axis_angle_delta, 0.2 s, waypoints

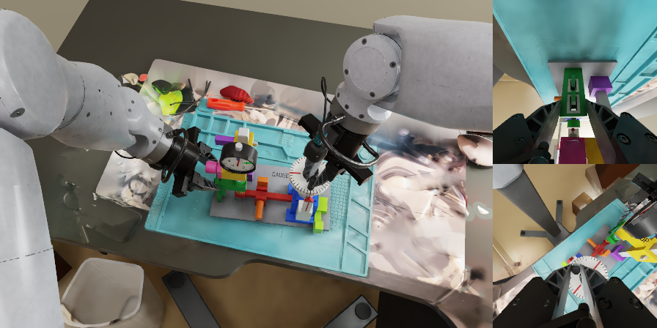R 392 -28 188, -24 24 -94, 69 72 0, 12. L 416 145 90, 2 -64 -77, 100 3 0, 36. Camera 83 40 790, 47 7 -88, 16 -99 0

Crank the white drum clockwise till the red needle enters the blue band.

right position: 0.1 0.6 0.0; rotation: 0.98 -0.13 0.12 0.4; gripper: 0.0
left rotation: -0.68 0.72 0.14 0.1; gripper: 0.0
